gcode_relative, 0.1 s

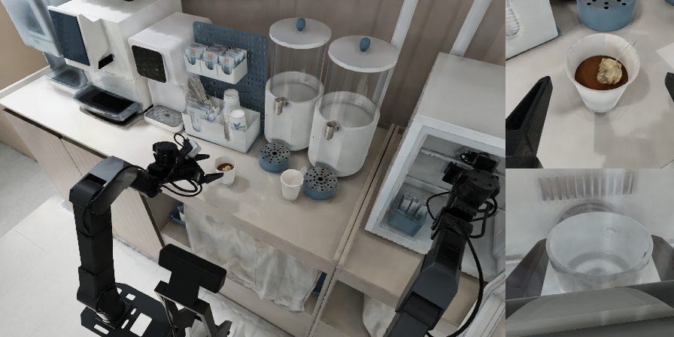R 635 -456 268, 98 -19 -3, -19 -98 0, 82. L 472 248 108, 81 -48 -35, -51 -86 0, 90. Camera -127 -186 880, 61 29 -73, 43 -90 -1

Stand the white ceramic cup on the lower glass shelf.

T1 G91 G1 X0.2 Y0.2 Z0.7 A-0.1 B-0.1 C-0.1 S101.0
T2 G91 G1 X0.0 Y0.0 Z0.0 A0.0 B0.0 C0.0 S89.5
